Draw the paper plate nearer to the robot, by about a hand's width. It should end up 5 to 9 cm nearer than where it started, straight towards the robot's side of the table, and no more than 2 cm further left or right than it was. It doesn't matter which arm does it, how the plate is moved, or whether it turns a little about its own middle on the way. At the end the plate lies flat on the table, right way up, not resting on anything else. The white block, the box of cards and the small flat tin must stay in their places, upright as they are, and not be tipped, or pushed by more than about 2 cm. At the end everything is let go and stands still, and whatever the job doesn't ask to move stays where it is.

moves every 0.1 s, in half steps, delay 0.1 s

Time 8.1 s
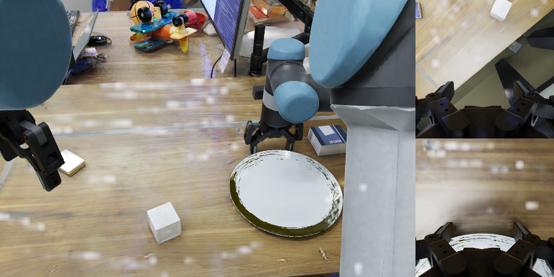C541 R540655416500600499599500511085 L440583330499600499582500443085

R504494496
R504494498
R504494500
R504494500
R504494502
R504494502
R504494502
R504496500
R504496500
R504496500
R504496500
R502496500
R502496500
R502496500
R502496500
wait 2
R501490506
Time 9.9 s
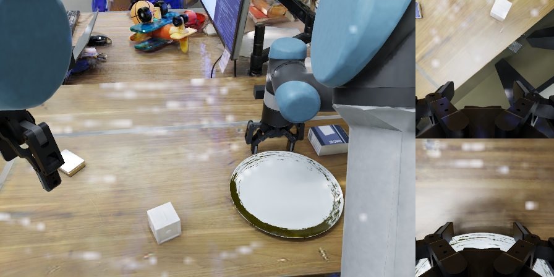C541 R541654416500600500599500511085 L440583330499600499582500443085

R501480512
R501470514
R499468510
R499466508
R499466508
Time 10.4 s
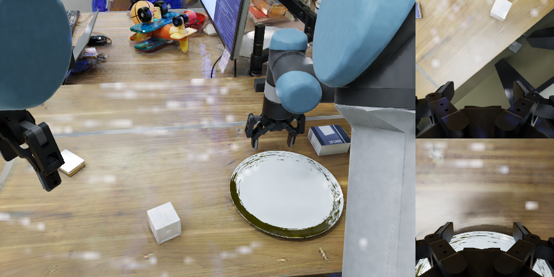C541 R541650417500600499599500511085 L440583330499600499582500443085

R499464506
R500464504
R500464504
R500464504
R500464502
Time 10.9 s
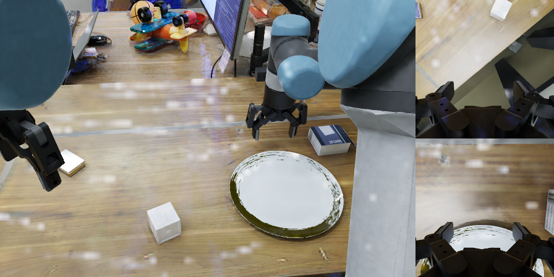C541 R541642418500600499599500511085 L440583330499600499582500443085

R500464502
R500464502
R500464504
R500474504
R500486504
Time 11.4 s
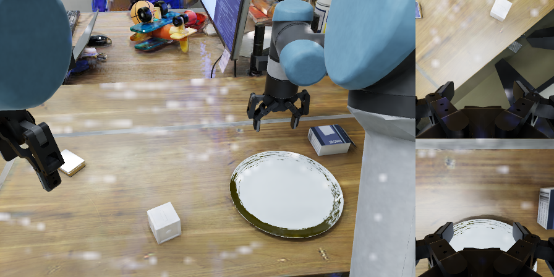C541 R541635418500600499599500511085 L440583330499600499582500443085

R500496502
R500496502
hold
hold
hold
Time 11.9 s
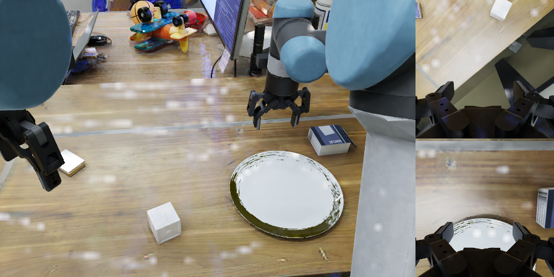C541 R541634418500600499599500511085 L440583330499600499582500443085

hold
hold
hold
hold
hold
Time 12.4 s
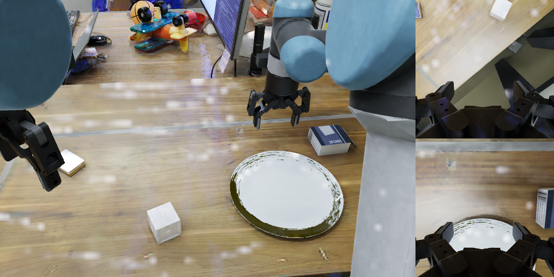C541 R541634418500600500599500511085 L440583330499600499582500443085

hold
hold
hold
hold
hold
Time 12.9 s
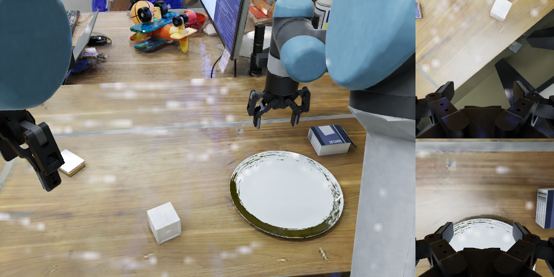C541 R541634418500600500599500511085 L440583330499600499582500443085

done
